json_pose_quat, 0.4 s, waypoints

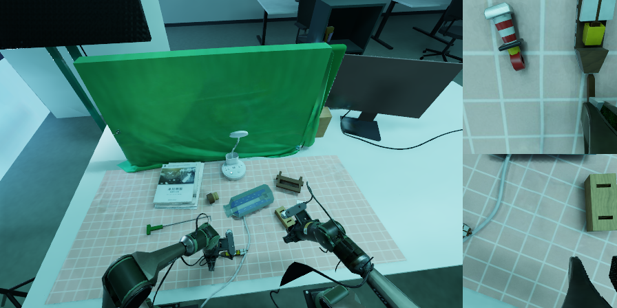R 222 -209 160, 40 15 -91, 36 -93 0, 28. L 190 104 43, 1 2 -100, -100 -3 -1, 4. Camera -42 31 916, 66 -4 -75, -8 -100 -2
{"right": {"position": [0.222, -0.209, 0.160], "rotation": [0.040, -0.959, -0.181, -0.214], "gripper": 0.028}, "left": {"position": [0.190, 0.104, 0.043], "rotation": [0.008, -0.716, 0.698, 0.004], "gripper": 0.004}}

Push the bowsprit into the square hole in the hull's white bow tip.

{"right": {"gripper": 0.029}, "left": {"position": [0.191, 0.097, 0.040], "rotation": [0.008, -0.720, 0.694, 0.001], "gripper": 0.000}}
